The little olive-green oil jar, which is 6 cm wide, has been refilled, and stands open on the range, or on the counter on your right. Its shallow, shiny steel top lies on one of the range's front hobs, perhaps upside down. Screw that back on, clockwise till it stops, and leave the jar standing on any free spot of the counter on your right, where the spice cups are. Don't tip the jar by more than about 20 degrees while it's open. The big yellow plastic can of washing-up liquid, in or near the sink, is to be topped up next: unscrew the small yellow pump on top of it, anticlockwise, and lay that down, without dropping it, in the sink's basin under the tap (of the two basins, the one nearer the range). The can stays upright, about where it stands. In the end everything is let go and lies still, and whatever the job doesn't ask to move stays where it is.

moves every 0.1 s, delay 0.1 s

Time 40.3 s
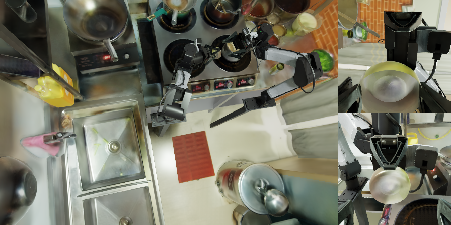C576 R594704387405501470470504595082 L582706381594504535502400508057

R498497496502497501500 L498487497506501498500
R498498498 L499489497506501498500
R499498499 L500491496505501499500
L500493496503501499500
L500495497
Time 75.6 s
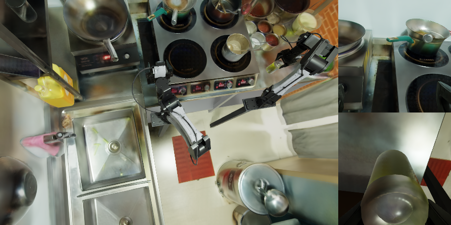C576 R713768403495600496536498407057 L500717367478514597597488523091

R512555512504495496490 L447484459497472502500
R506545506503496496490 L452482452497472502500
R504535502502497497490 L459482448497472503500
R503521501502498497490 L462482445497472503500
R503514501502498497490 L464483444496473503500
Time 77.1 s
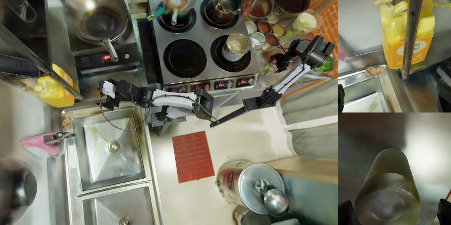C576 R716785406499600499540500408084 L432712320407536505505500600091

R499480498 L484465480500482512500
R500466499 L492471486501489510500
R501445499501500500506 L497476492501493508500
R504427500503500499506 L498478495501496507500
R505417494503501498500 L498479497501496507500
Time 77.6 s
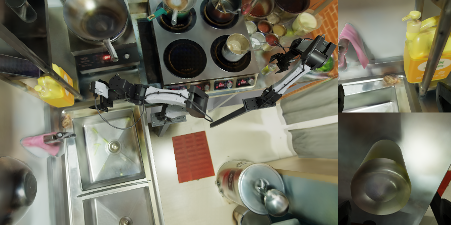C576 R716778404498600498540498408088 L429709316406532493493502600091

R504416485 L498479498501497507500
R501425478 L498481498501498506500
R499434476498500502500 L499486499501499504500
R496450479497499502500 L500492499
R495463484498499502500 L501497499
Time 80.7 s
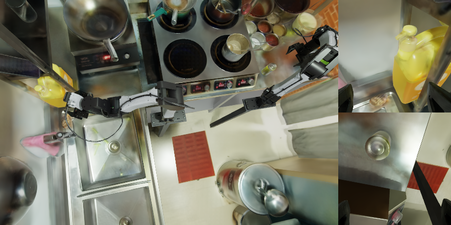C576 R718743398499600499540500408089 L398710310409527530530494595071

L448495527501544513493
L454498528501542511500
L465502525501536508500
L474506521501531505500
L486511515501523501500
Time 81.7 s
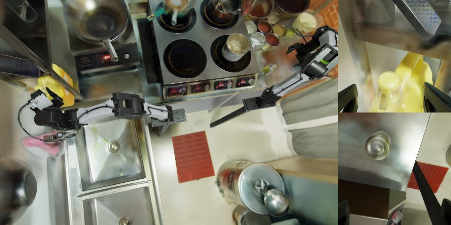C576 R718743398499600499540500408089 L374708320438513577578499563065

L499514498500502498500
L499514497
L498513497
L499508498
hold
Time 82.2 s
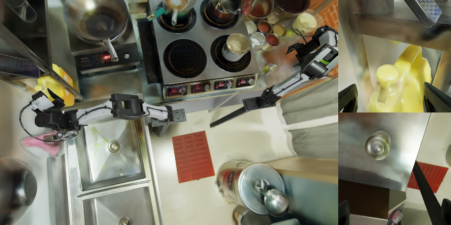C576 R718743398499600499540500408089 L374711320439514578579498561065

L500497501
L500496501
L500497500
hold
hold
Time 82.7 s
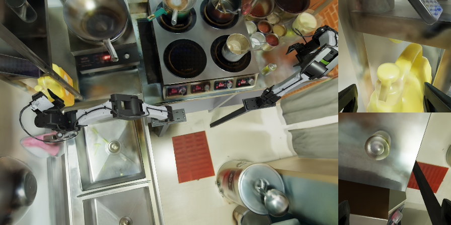C576 R718743398499600499540500408089 L374711320440514579579498561065

hold
L498500502500501500500
L496502503501503500500
L491505507501508501493
L487512511502513500493
L486517516503516499492
L489519519503517497495
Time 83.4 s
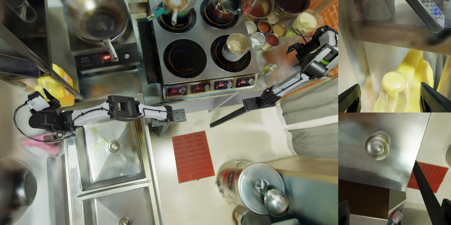C576 R718743398499600499540500408089 L369711320446510584584501554057

L493517521502516497493
L497513524501515497495
L501510522501511496500
L503510519501509496500
L502511515501507495500
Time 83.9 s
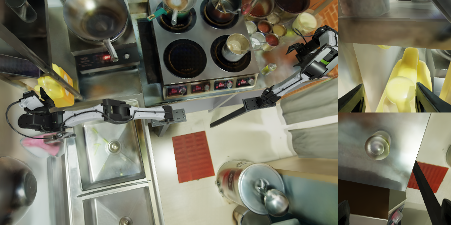C576 R718743398499600499540500408089 L366713325459509591591501541050

L501511511501505496500
L501512509501503496500
L503512509501503496500
L502511508501502496500
L502511508500502496500
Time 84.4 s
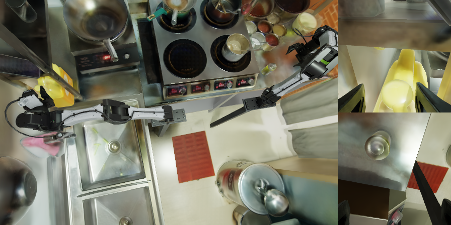C576 R718743398499600499540500408089 L366713326462509592592500539050

L501511508500502497500
L501510507500502497492
L500507505500501499492
L500501502500500500484
L500497499500500501484
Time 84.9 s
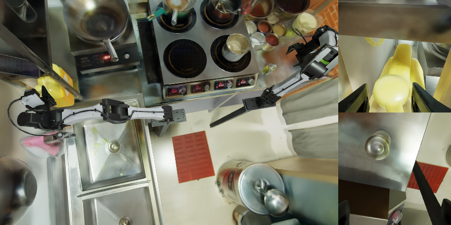C576 R718743398499600499540500408089 L366717328464511593593497537038

L500497499500500501484
L499497498500499501484
L499497498500499501484
L499497498500499501484
L499497498500499501492
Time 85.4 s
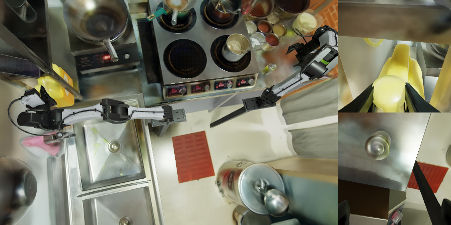C576 R718743398499600499540500408089 L367716329465510593593496536028

L499497498500499501492
L498497498500495501492
L498497498500492501490
L498497498499487500490
L497497498499484500490
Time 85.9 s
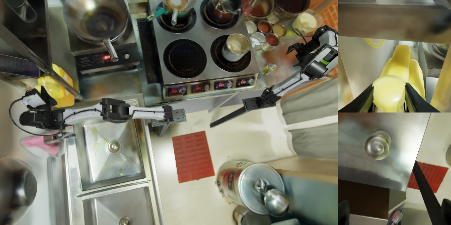C576 R718743398499600499540500408089 L367716328462509592592497538028

L496497498499480499490
L495497497500478500490
L495497497500475499490
L494497496500474499490
L494497496500473499490
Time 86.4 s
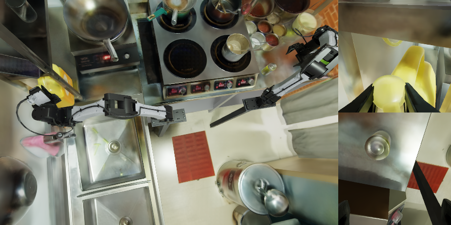C576 R718743398499600499540500408089 L367716328439510578579498562028

L494497496500472499490
L495497495500472499490
L495498495499471499490
L495498495499472499490
L495498494500473499490
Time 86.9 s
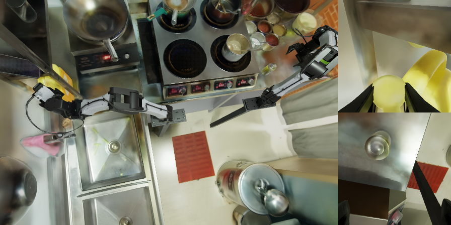C576 R718743398499600499540500408089 L367716329418510556557499582028

L495498494500475499490
L496498494500476499490
L497498494500478499490
L498498495500480499490
L499498495500486499490
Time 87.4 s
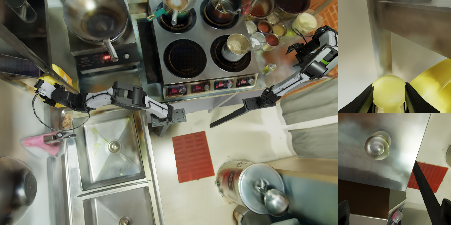C576 R718743398499600499540500408089 L366716328408510537537499593028

L500498496499491499490
L501499497499494498521
L501499497499495498521
L501499497499496498515
L502498499
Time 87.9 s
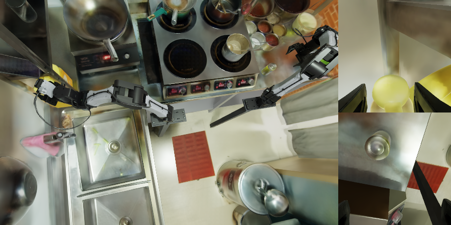C576 R718743398499600499540500408089 L365717327405511528528499596048

L502497501
L502495501
L502493502500504501500
L502493502500509502500
L502495502500514501508
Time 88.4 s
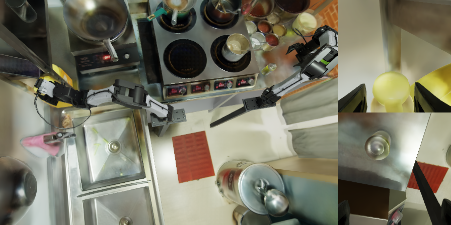C576 R718743398499600499540500408089 L365717328405513528528499596048

L502497504500519501508
L501496502500523501511
L501495503500526502507
L501498506500530502511
L502510508499532500508
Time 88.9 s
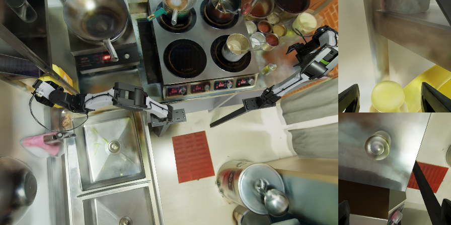C576 R718743398499600499540500408089 L366711328413509549549499587065

L504521509499534498511
L506525508499534496508
L508523507499533496505
L509519506499533497500
L510518504500531497500
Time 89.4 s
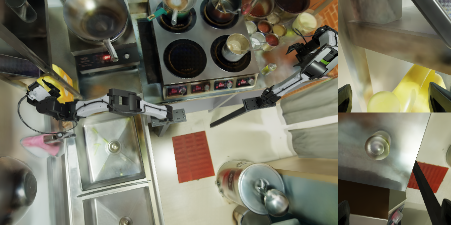C576 R718743398499600499540500408089 L366711330433509574574500567076

L509521502500529496500
L509524500500525495500
L509526498501522494500
L508526497501516494500
L507525496502510494500
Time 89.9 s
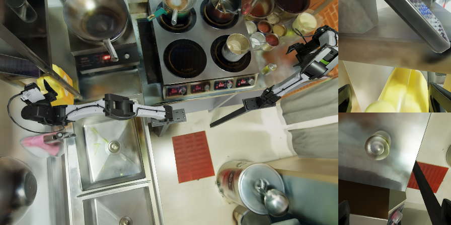C576 R718743398499600499540500408089 L368710331458510590591503542076

L505524495502506494500
L503522495502505495500
L502522494501504496500
L501521494501503496500
L500518494501502497500
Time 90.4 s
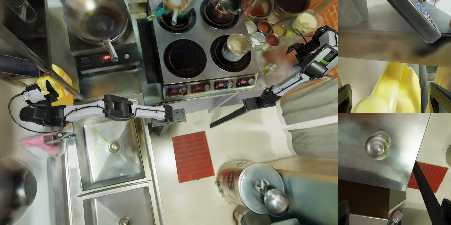C576 R718743398499600499540500408089 L369713331462510592592499538076

L499510496
L500502499
L500496501
L500495501
L500496501
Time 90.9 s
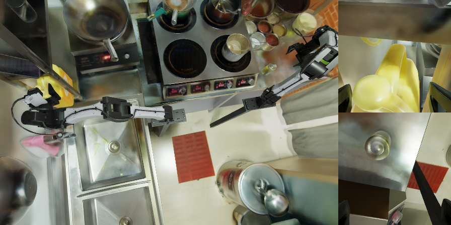C576 R718743398499600499540500408089 L369716330463510592593496537076

L500498501
hold
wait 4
L498499500500500500495
L497499499500500500495
L497499498500500500492
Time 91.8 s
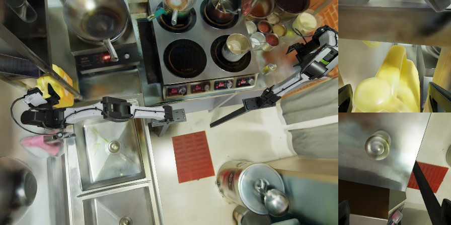C576 R718743398499600499540500408089 L369715330463510592593498537073

L497503499500500499494
L498508499
L499511499501500497500
L499510499501500497500
L499509499501500497500
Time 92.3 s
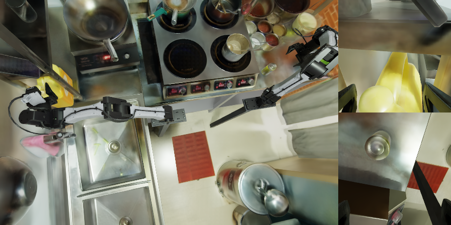C576 R718743398499600499540500408089 L368713330463509592593500537067

L499509499501500497495
L499508499501500497495
L500505500500500498490
L501501500500500499490
L501499500500500499490
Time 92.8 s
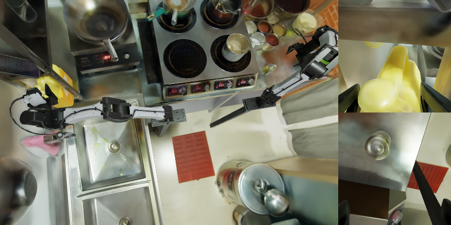C576 R718743398499600499540500408089 L368716329463510592593498537056

L501499499500500499490
L501499500500500499490
L502498501500501499491
L503498503501502499494
L503498503
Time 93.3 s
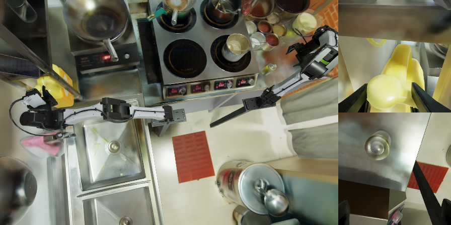C576 R718743398499600499540500408089 L367716327461511591592498539039

L503498504
L503498504
L503498504
L502498504500498500500
L502498504500495500500
L501497504500489500500
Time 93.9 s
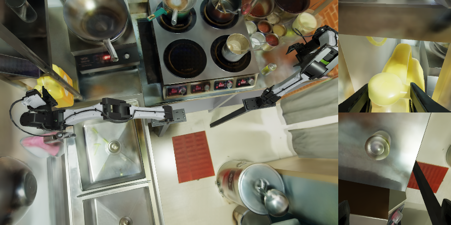C576 R718743398499600499540500408089 L367717327461510591592498540039

L500492505500485501500
L498490506500481501500
L495490506500478501500
L493490506500476502500
L493490506500474502500
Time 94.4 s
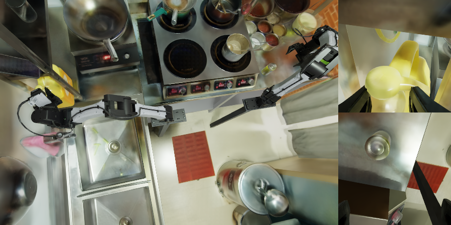C576 R718743398499600499540500408089 L369718328445511583583497555039

L493490506500474502500
L493490505500474501500
L494490504500475501500
L494491504500476502500
L495491503500479502500
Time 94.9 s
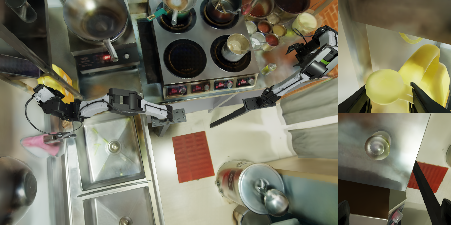C576 R718743398499600499540500408089 L367718329423513563563498578039

L496491503500481502500
L497491502501486502500
L499491502501490502500
L500489502501494502500
L500487501500495502500
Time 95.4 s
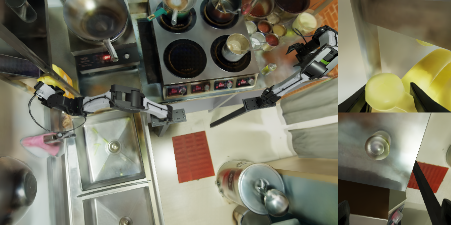C576 R718743398499600499540500408089 L366718329416512553553498585039

L501484501500495501500
L501481501500495502500
L501481501500495502500
L500482501500496502500
L500482501500496503500
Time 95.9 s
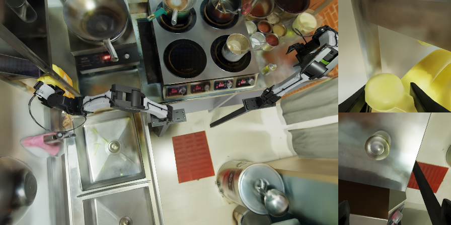C576 R718743398499600499540500408089 L366718329416513552553497585039

L500481501500496503500
L500481501500496503500
L500481501500496503500
L500482501500497503500
L500483501500498504500
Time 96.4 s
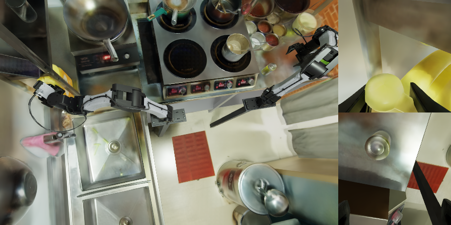C576 R718743398499600499540500408089 L366718329415515551551497586039

L500484501500499505500
L500489500500500504500
L499494499
L499495499
L499495499
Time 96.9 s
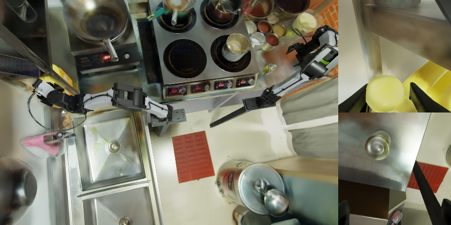C576 R718743398499600499540500408089 L367715330414513549550497587039

L499495499
L499495499
L500497499
hold
hold
hold
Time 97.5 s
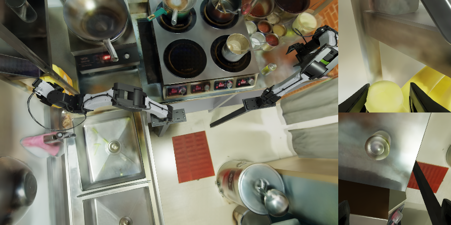C576 R718743398499600499540500408089 L366713330414511550550499587039

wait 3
L500501498
L500501499
L500502498
L499502497
L498501496
L497502494500499499495
L495502494500499499495
L495502495500500499490
L495503496500500499490
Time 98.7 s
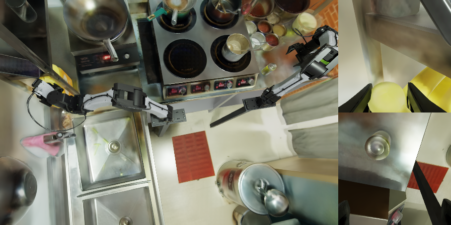C576 R718743398499600499540500408089 L366712329414510550550499586031

L496506497500500498490
L496507497500499498490
L496507498500499498490
L496507498500499498490
L496507498500499498505
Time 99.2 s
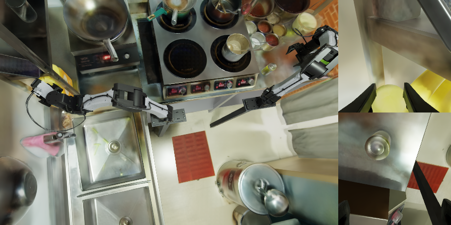C576 R718743398499600499540500408089 L366712329414510550550499586027

L497507498
L497505498500501499500
L497503498500502499500
L498498499500506499500
L499493501499509499500
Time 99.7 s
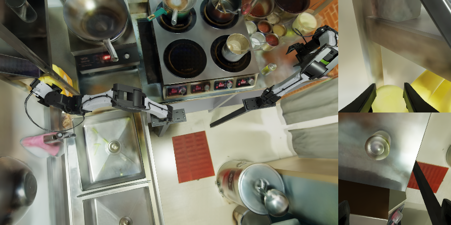C576 R718743398499600499540500408089 L366712329416511553553498585027

L500488501499512500500
L501484502499514501500
L502486502499512502500
L503501501499509498500
L503518500499505494500
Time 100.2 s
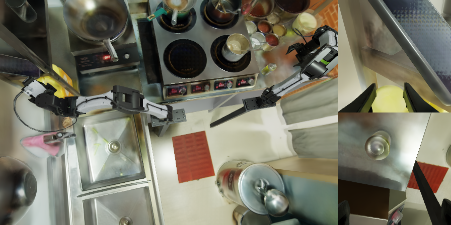C576 R718743398499600499540500408089 L365701330424506565565501576027

L501524498499502493500
L500523497499500493500
L500519496499499494500
L499517496499499495500
L499517496499499495500
